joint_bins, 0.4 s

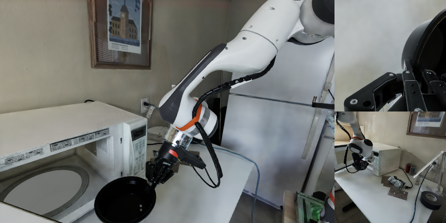R joints -12 18 31 -136 66 159 -31, 502 228 118, 15 55 -82, 19 80 57, 10. Camera 197 563 522, 58 -77 -27, -79 -61 6

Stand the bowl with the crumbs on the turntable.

147 143 128 146 129 152 156 0
